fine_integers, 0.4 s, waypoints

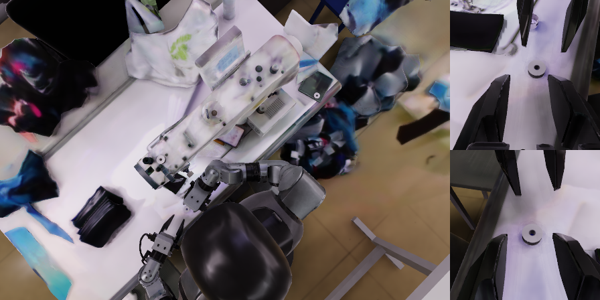R 120 119 32, -19 84 -51, 98 21 -1, 36. L 112 178 42, 34 -80 -50, -92 -39 0, 32. Camera 147 -59 792, 5 -4 -100, -66 -75 0
11996,11850,3236,-13902,-17119,-7858,3620,11198,17824,4182,19415,-12856,11225,3160

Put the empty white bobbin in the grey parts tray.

11857,13419,1225,-13837,-17151,-7804,3584,11200,17820,4181,19422,-12848,11201,3246
